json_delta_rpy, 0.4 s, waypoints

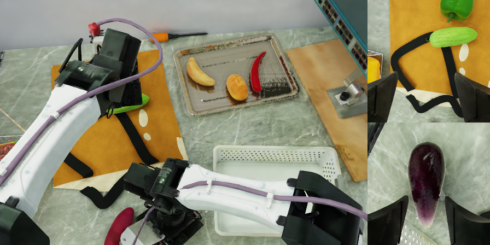R 157 48 24, -28 15 -95, 75 65 -12, 56. L 424 192 182, 61 28 -74, 18 -96 -22, 87. Camera 21 38 804, 46 -3 -89, -8 -100 -1

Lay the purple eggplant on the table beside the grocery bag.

{"right": {"position": {"x": 1.2, "y": 2.0, "z": 46.2}, "rotation": {"roll": 0.4, "pitch": 0.2, "yaw": -0.1}, "grip": 0.65}, "left": {"position": {"x": 1.0, "y": 0.5, "z": -0.3}, "rotation": {"roll": -0.3, "pitch": 0.4, "yaw": -0.2}, "grip": 1.00}}
